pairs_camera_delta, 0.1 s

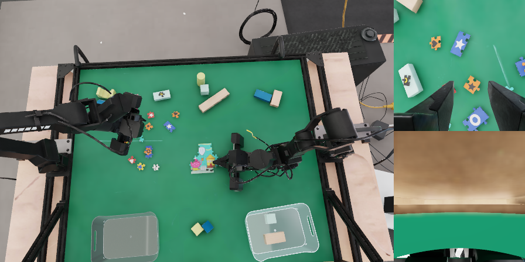R 66 108 971, -90 7 44, -7 95 -29, 0. L -180 -18 925, 52 6 85, -27 96 9, 31. Camera 971, -1 -29 -96

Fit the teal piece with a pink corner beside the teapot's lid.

R: position x=+4 y=+1 z=+6 rotation rx=+0.5 ry=+1.2 rz=-0.5 | L: position x=-11 y=-32 z=+38 rotation rx=+0.7 ry=-12.5 rz=+8.6 grip=-1
